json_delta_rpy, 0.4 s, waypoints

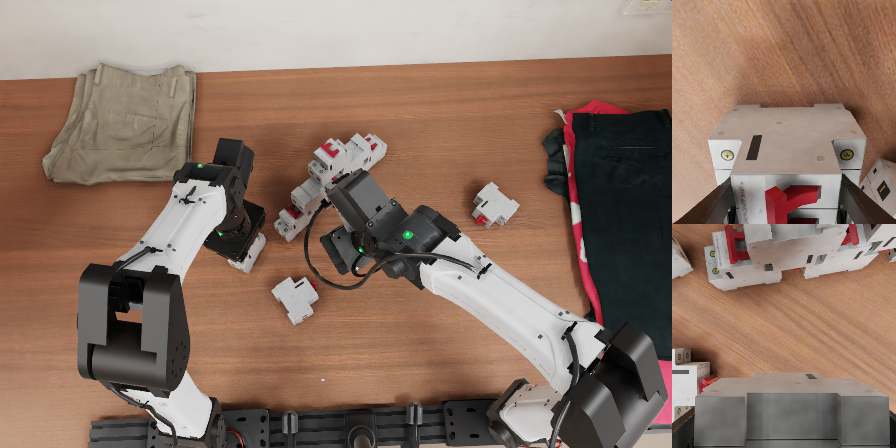R 298 -5 159, 40 25 -88, 53 -85 0, 76. L 321 191 60, -2 0 -100, 89 -46 -1, 43. Camera 28 24 904, 36 0 -93, -4 -100 -1

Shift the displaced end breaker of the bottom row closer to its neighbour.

{"right": {"position": {"x": 0.0, "y": 0.0, "z": 0.4}, "rotation": {"roll": -0.1, "pitch": -0.5, "yaw": 0.6}, "grip": 0.71}, "left": {"position": {"x": 3.9, "y": -1.9, "z": 63.8}, "rotation": {"roll": -0.1, "pitch": -2.0, "yaw": -2.8}, "grip": 0.35}}
